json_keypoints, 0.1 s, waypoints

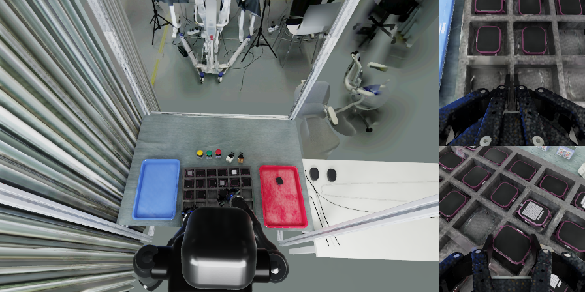R 361 -42 58, 50 40 -77, 62 -78 -1, 54. L 277 125 41, 57 3 -82, 6 -100 0, 8. Camera 11 -18 1283, 48 1 -88, 4 -100 1
{"right": {"points": [301.6, -90.1, 150.5, 338.4, -12.7, 58.7, 384.5, -70.7, 58.2]}, "left": {"points": [208.0, 120.8, 139.3, 277.8, 110.9, 41.2, 276.1, 138.4, 41.1]}}

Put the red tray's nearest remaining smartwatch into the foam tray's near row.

{"right": {"points": [301.0, -90.2, 147.1, 350.1, -28.6, 55.0, 371.3, -55.1, 54.8]}, "left": {"points": [207.9, 119.9, 138.8, 276.9, 114.0, 40.3, 275.7, 134.0, 40.3]}}
